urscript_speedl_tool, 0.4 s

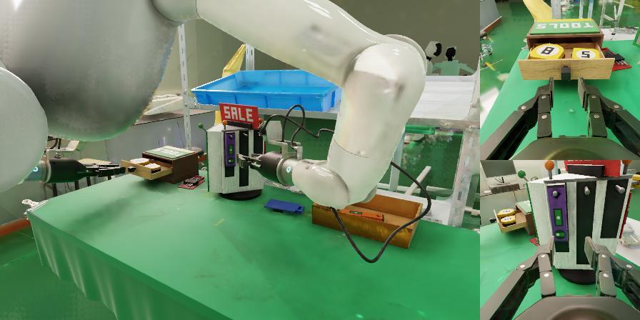R 18 259 905, -39 13 91, 92 5 39, 41. L -408 338 1045, 57 24 79, 81 1 -58, 33. Camera 422, 0 28 96, 100 0 0

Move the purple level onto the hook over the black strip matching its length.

speedl(in_tool([-0.011, -0.024, 0.038, -0.10, 0.08, -0.09]), a=5) # right
rq_move(147) # right
speedl(in_tool([-0.001, -0.001, 0.000, 0.00, 0.00, 0.00]), a=5) # left
rq_move(164) # left
